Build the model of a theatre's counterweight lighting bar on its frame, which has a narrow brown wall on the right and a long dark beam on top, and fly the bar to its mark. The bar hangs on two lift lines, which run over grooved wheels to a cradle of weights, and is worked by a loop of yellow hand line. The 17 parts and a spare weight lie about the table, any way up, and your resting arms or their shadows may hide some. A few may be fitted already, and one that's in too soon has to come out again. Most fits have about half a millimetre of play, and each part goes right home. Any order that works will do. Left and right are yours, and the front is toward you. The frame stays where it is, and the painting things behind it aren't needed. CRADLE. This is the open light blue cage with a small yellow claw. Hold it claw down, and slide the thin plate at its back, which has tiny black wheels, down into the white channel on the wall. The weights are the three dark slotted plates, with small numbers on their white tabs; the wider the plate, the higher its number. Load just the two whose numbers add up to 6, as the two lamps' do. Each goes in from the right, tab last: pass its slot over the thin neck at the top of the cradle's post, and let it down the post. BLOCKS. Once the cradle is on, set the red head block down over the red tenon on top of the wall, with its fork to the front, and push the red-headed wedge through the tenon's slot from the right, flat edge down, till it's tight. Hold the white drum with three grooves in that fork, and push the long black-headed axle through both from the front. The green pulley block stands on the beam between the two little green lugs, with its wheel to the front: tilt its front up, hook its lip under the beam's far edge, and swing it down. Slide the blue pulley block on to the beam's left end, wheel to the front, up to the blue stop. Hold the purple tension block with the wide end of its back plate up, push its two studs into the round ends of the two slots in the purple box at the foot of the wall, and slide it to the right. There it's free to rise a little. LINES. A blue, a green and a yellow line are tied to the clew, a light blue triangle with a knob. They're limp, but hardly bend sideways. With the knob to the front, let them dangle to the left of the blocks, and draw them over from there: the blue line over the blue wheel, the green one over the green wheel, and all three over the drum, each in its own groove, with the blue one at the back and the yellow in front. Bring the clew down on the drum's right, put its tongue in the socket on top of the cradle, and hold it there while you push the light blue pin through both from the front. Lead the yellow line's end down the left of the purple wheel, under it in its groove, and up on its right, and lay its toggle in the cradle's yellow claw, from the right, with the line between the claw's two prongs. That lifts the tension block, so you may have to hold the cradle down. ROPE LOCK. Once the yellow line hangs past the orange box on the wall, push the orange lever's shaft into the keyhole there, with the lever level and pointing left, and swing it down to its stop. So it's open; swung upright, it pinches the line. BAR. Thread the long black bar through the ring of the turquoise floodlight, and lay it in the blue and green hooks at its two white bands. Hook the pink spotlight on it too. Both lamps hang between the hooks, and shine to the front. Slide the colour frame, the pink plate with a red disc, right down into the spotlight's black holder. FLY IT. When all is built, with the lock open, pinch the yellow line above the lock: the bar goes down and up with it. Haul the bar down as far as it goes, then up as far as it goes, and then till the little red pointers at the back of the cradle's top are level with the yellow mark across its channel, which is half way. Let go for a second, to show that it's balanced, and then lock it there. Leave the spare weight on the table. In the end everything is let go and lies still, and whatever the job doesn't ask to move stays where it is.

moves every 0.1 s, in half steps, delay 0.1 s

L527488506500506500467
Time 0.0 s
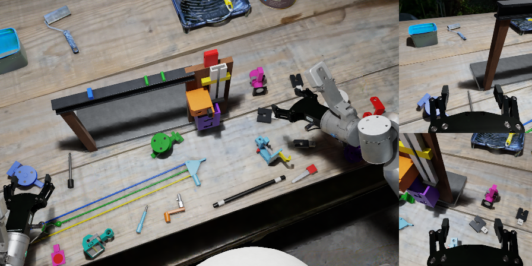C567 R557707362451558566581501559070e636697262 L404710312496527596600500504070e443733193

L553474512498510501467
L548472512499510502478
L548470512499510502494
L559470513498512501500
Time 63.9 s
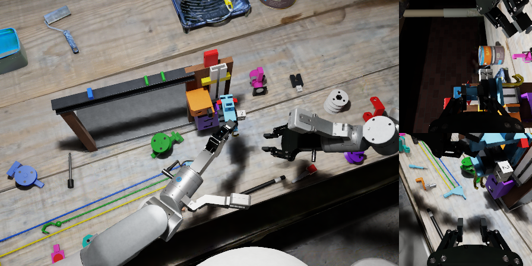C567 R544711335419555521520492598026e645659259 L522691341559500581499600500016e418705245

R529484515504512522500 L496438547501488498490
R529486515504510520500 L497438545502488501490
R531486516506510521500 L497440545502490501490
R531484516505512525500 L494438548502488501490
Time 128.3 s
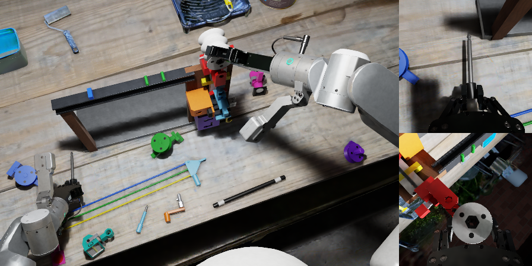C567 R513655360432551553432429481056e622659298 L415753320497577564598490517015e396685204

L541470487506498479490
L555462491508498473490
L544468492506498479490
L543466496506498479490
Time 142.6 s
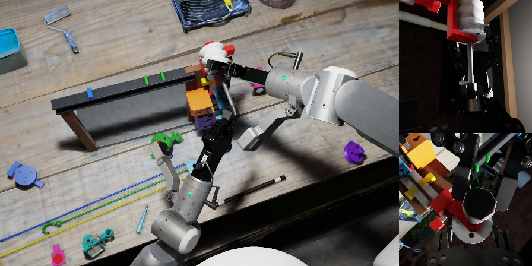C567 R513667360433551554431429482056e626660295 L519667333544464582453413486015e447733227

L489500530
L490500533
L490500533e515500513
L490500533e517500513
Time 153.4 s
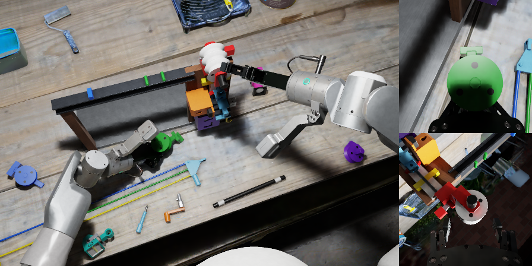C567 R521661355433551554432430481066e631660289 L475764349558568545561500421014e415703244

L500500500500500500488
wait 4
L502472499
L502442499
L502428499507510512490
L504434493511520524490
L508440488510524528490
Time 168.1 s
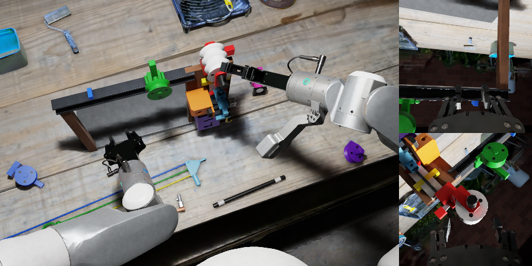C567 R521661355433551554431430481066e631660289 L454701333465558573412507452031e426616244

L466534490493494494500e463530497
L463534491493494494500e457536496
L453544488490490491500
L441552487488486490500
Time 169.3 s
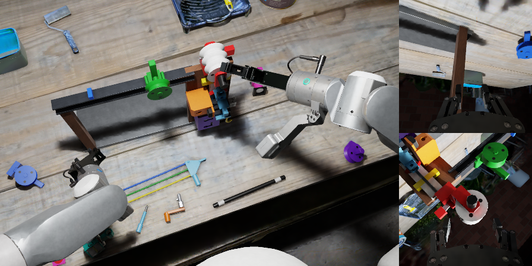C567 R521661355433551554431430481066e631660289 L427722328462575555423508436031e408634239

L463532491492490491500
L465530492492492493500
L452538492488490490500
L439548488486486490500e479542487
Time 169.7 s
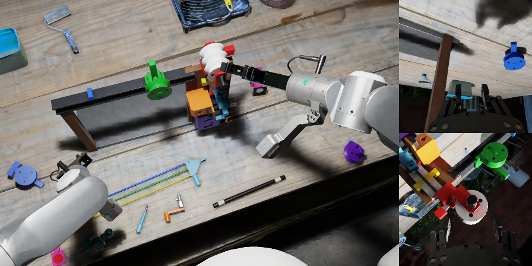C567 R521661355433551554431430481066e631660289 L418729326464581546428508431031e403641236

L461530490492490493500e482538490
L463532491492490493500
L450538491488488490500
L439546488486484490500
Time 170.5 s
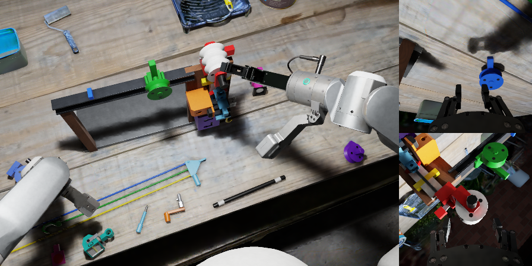C567 R521661355433551554431430481066e631660289 L400742323467590529441504419031e400650235

L461530490490490493500
L471524493493492494500
L478520496493494494500
L483518495495494496500
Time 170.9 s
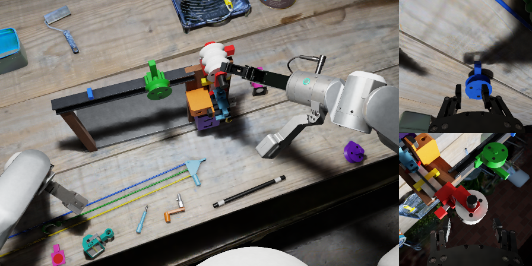C567 R521661355433551554431430481066e631660289 L393747322470593521446502416031e400653236

L486514498497496497500
L489512497495496496500
L490510497497496497500
L492510498497498497500
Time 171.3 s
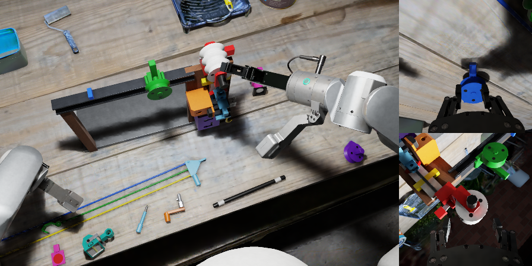C567 R521661355433551554431430481066e631660289 L390749322471594518449500414031e400654238

L493512496
L492510498497498497500
L495508496
L499504498
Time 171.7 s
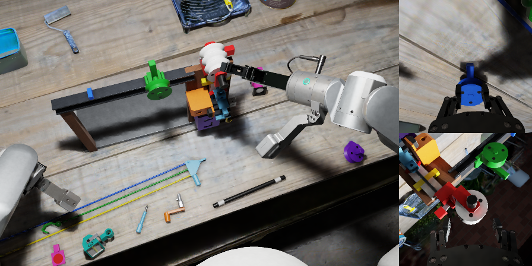C567 R521661355433551554431430481066e631660289 L388750321472595516450500413031e401655239

hold
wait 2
L498524499499498498500
L494540500
L496542499499498498500
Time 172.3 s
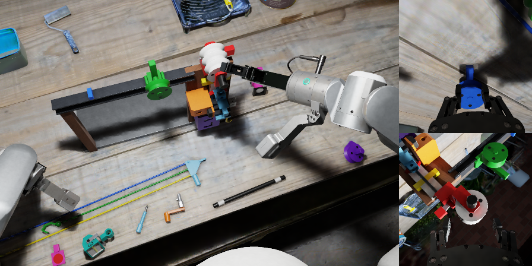C567 R521661355433551554431430481066e631660289 L388754321473595515451500413031e401656240

L494534500
L493528504
L494524505
L495520503
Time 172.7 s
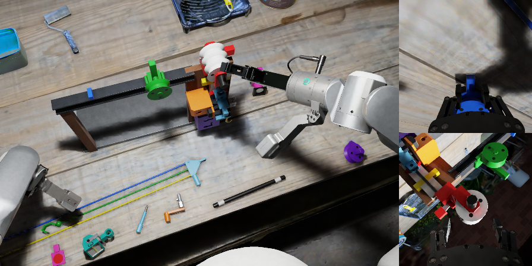C567 R521661355433551554431430481066e631660289 L387759322474595515452500412031e402660242

L496516501e499518502
L496514501e499516502
L496514499
L496514501
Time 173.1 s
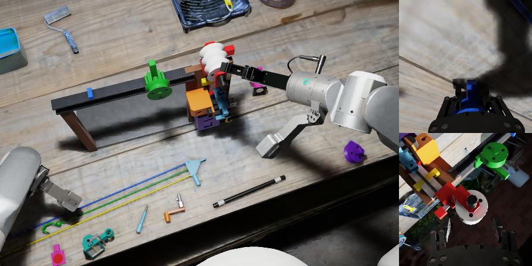C567 R521661355433551554431430481066e631660289 L386762322474595514452500412031e402662243

L498512501
L498508501500500500469
L500504500500500500469
L500502500500500500481
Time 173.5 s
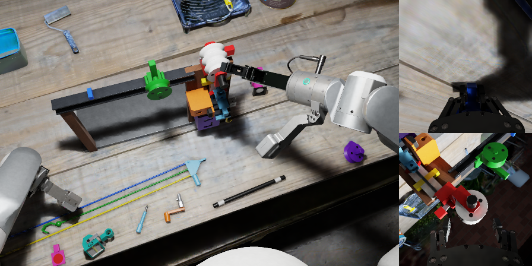C567 R521661355433551554431430481066e631660289 L385764323474595514452500412014e402663243

L500502500500500500488
L500502500500500500488
L500502500500500500487
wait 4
L502472501
L504444501
L502432509509492490490
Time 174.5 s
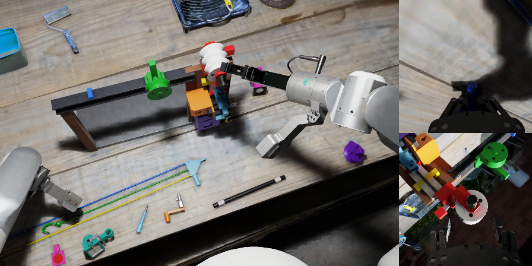C567 R521661355433551554431430481066e631660289 L386760322474596513452499413014e401661241

L504438514518482480490
L502444513521478477490
L506446516522478475490
L506446514522478475490
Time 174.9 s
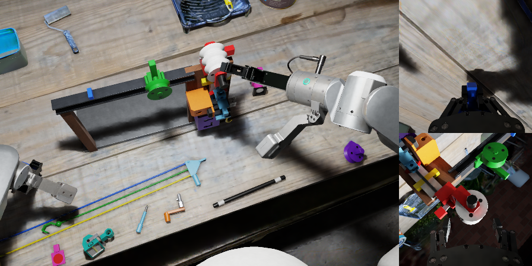C567 R521661355433551554431430481066e631660289 L389750324488597523465517408014e398659235

L506446514521478477490
L506446514521478477490
L506446514522478475490
L504446514522478475490
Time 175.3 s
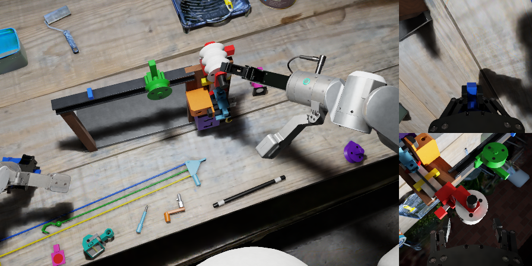C567 R521661355433551554431430481066e631660289 L391741327500593536485535408014e396659226

L504446514521478477490
L507446512521480477490e490516455
L507446512522480475490e492518456
L508454509520478475490
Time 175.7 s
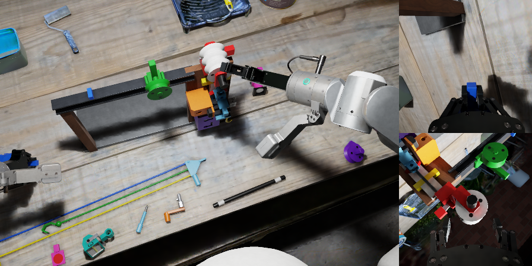C567 R521661355433551554431430481067e631660289 L393731330510586550507550414014e394661218

L508454509520478477490
L509450511521478477490
L507450511522478475490
L508452509520480475490
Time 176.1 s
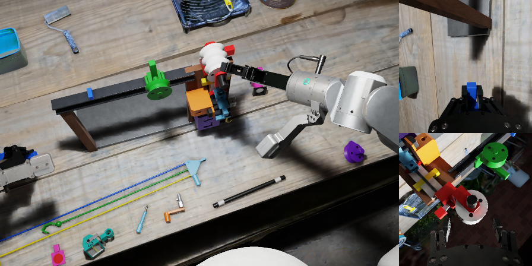C567 R521661355433551554431430481067e631660289 L396722332515575564530559425014e393662211

L506452508520480477490
L506452508520478477490
L508452509520478477490
L508452509520480477490
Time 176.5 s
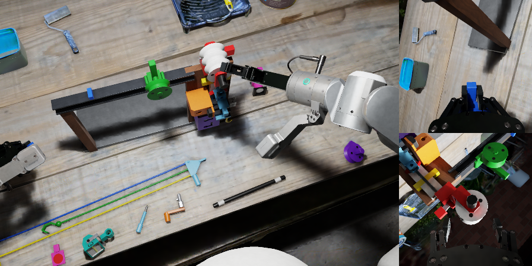C567 R521661355433551554431430481067e631660289 L398713334517562577552561440014e393664205

L508452509520480477490
L508452509520480477490
L510452507520480477490
L508452507520480477490
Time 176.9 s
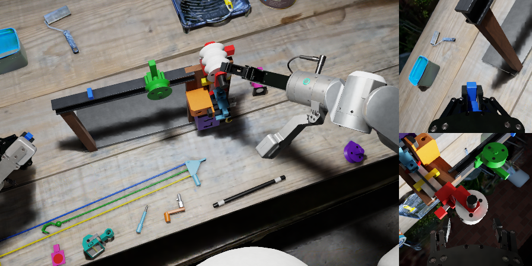C567 R521661355433551554431430481067e631660289 L400703337514547587570557458014e393665200

L508452507522480475490
L510454509521478477490
L512454508520480477490
L512452508520482477490
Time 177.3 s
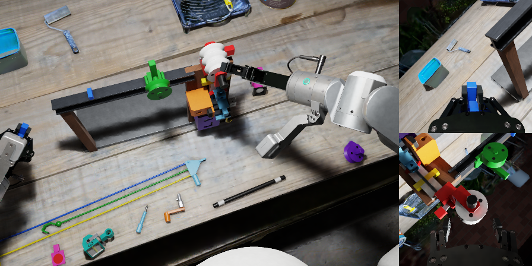C567 R521661355433551554431430481067e631660289 L402694339506532595585548478014e394666197

L510450509520480477490
L512450508520480477490
L516450509521482477490
L517450512521482477490
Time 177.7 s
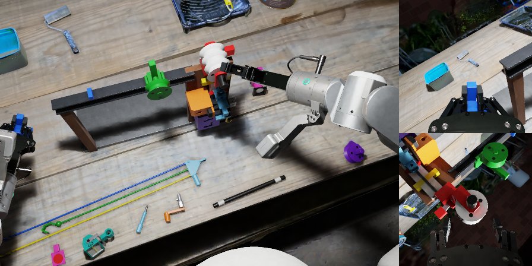C567 R521661355433551554431430481067e631660289 L403685341495517598594533499014e394666198

L517450512520482477490
L519448512522482475490e497514524
L519450512522482475490e498516529
L522462511520482475490
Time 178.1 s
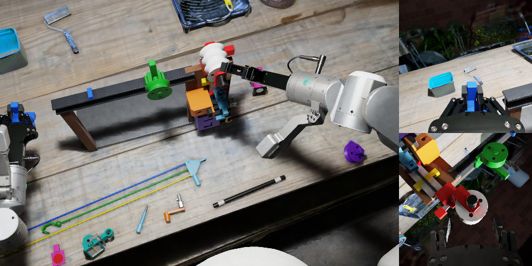C567 R521661355433551554431430481067e631660289 L405675343481505598597514518014e393667202

L522458511520482477490
L526468510512492487490
L525482507505500497490
L515488505
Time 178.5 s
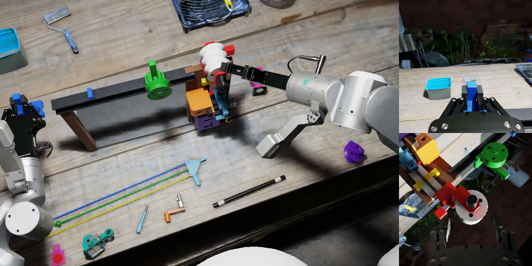C567 R521661355433551554431430481067e631660289 L409671344473499596596502527014e393669208

L515488505502500499490
L515486505
L515486505
L511486503504500499490
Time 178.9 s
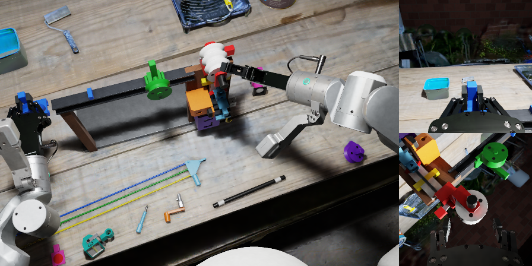C567 R521661355433551554431430481067e631660289 L411671345473499596596502527014e393669211

L508486502
L504488501
L502490501
L502490501
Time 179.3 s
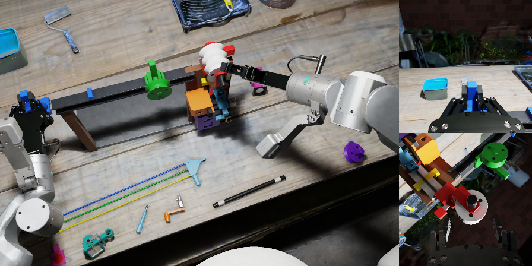C567 R521661355433551554431430481067e631660289 L412670346473499596596501527014e393669212

L500490500
L500492500
L500494500
L500496500
L500496500
hold
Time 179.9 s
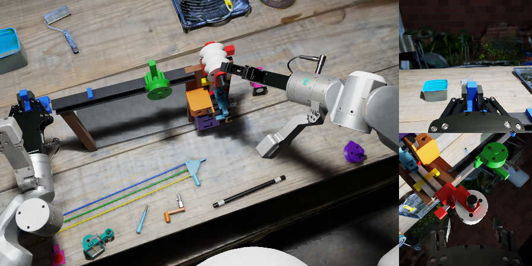C567 R521661355433551554431430481067e631660289 L412669346473498596596501527014e393669212

hold
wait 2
L499500498496500499490
L499500496492498498490
L501498496
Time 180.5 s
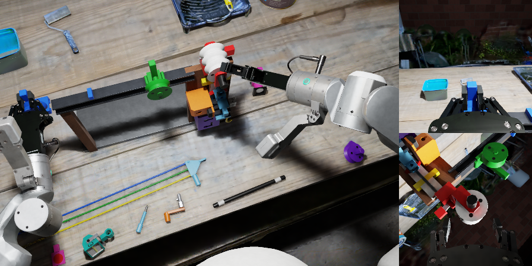C567 R521661355433551554431430481067e631660289 L412669345473500596596501527014e393669211

hold
hold
hold
hold
hold
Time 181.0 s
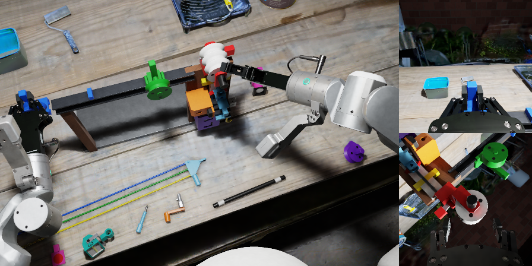C567 R521661355433551554431430481067e631660289 L412669345472501596596501528014e393668212

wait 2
L503498497500492500490
L508496494500484500490
L516496501502492501490
L517500505
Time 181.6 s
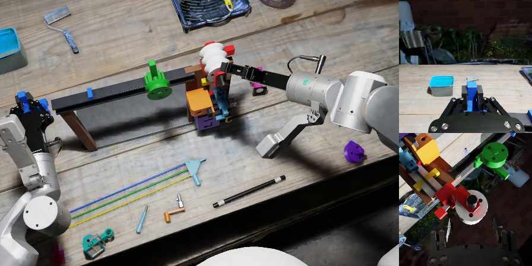C567 R521661355433551554431430481067e631660289 L414668344466500594594501534014e393669215

L506504502
L504508501
L504508501
L504510501
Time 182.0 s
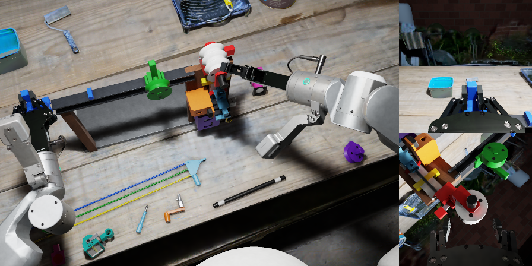C567 R521661355433551554431430481067e631660289 L414668344465500594594501535014e393669216

L506508502
L506508502
L506506502
L505506504
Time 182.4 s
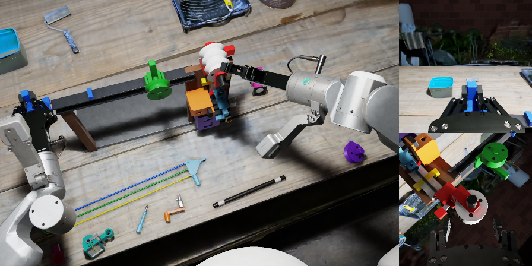C567 R521661355433551554431430481067e631660289 L414668345465500594594501535014e393669216

L505506506
L505504506
L507504504
L507504504498504499490
L511504503498510499490
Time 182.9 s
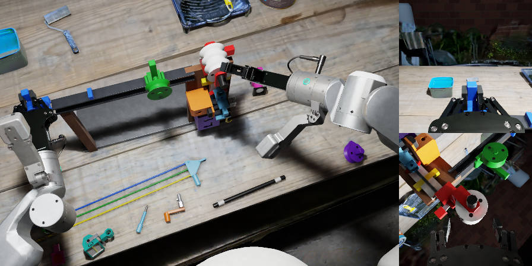C567 R521661355433551554431430481067e631660289 L414669345465500594594501535014e393669216

L513502504500514500490
L502500501500508500490
L504500501
hold
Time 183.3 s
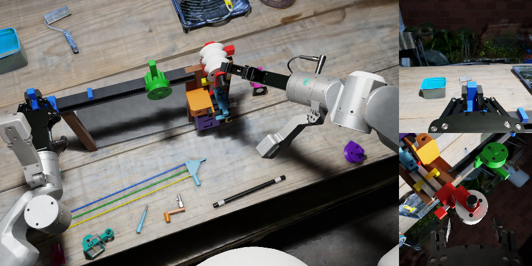C567 R521661355433551554431430481067e631660289 L416669346472501596596501528014e393669215

hold
hold
hold
L510500503
L517500505
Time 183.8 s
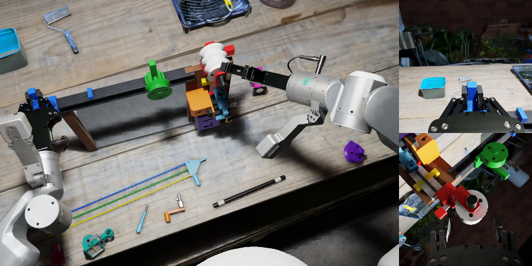C567 R521661355433551554431430481067e631660289 L417669346472501596596501528014e393669216

L515500505
L513500504
L513500504
L515500505
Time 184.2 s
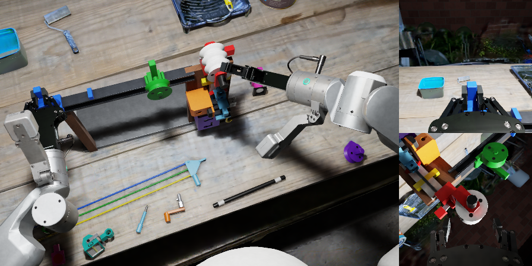C567 R521661355433551554431430481067e631660289 L420669347472501596596501528014e394669218

L513500504
L513500504
L513500504
L511500503
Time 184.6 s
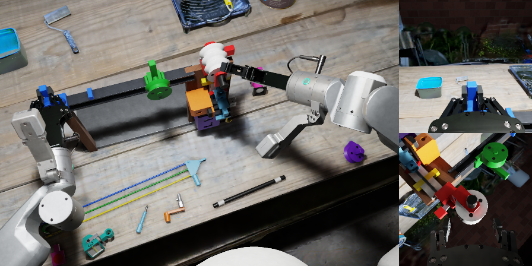C567 R521661355433551554431430481067e631660289 L423669348472501596596501528014e394669220

L506500502
hold
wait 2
L511500503
L523500507
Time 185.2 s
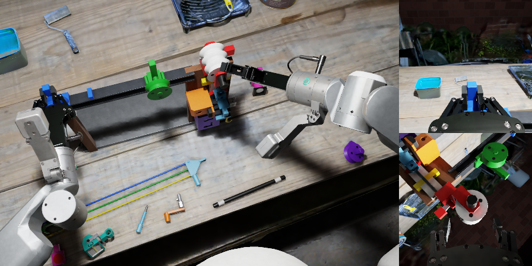C567 R521661355433551554431430481067e631660289 L424669348471501596596501529014e395669222

L533500510
L541500510
L527500506
L525500506
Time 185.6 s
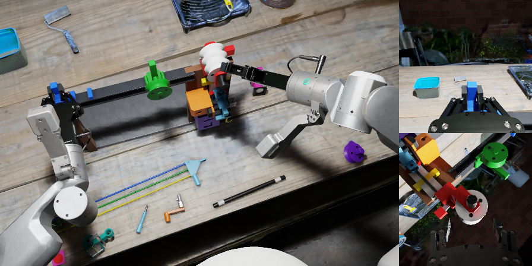C567 R521661355433551554431430481067e631660289 L429669350471501596596501529014e396670227

L523500507
L525500507
L527500506
L533502508
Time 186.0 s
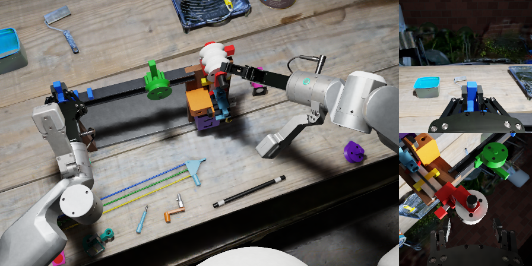C567 R521661355433551554431430481067e631660289 L429669350469501595595501531014e396670229

L534502506501506498490
L538502507501508498490
L543500509501510498490
L543500509501510498490
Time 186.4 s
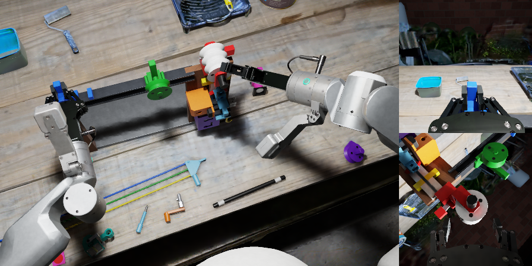C567 R521661355433551554431430481067e631660289 L429669350467501594594501533014e397670230

L541502508501512498490
L543502509501512498490
L544502507501512498490
L544502507501512498490
L544502507500512500490
L544502507500512500490
L544502507499514498490
L544502507499514498490
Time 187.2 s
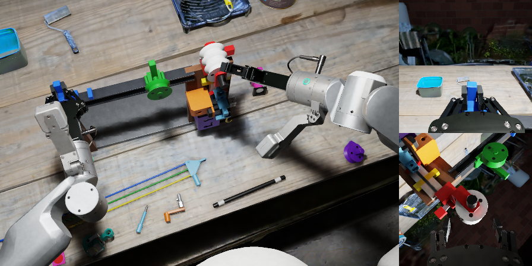C567 R521661355433551554431430481067e631660289 L429669350466501594594501534014e397670231

L544502507501514498490
L544502507500514500490
L544502507500514500490
L544502507500512500490
L544502507501512498490
L500500500500500500490
hold
L494500498
L496500499
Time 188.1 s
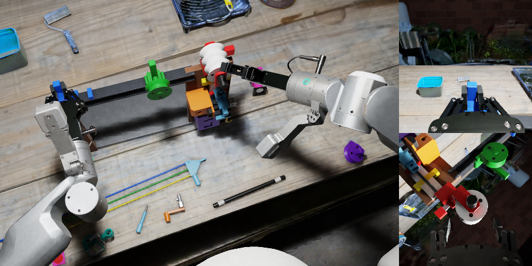C567 R521661355433551554431430481067e631660289 L429669350466500594594501534014e397670231

Le499500496
hold
hold
L499500498502506499490
L497500497502512499490
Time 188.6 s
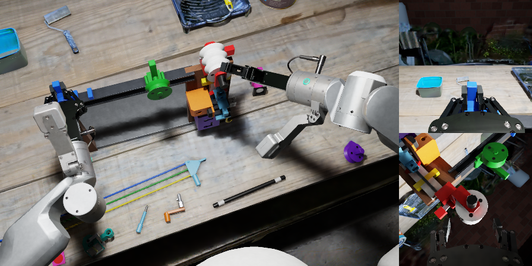C567 R521661355433551554431430481067e631660289 L429669350469500595595501531014e396670229

L495502496502508499490
L497502497503504497490
L506500500
L510500503
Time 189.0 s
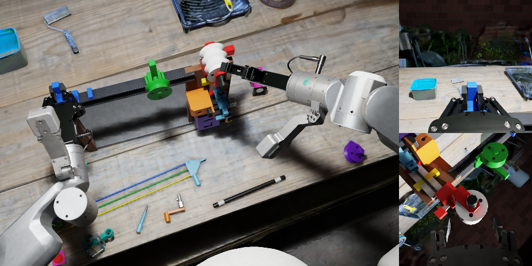C567 R521661355433551554431430481067e631660289 L428669350473499596596499527014e395670226

L513500504
L513500504
L508500502
L504500501
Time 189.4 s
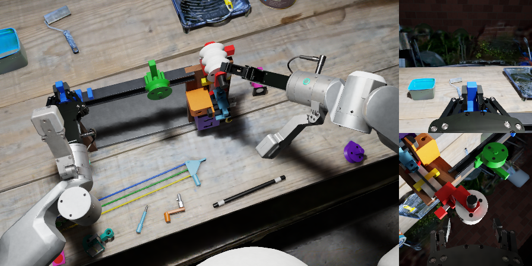C567 R521661355433551554431430481067e631660289 L431669350473499596596499527014e396670227

hold
hold
L506500502
L510500503
L511500503
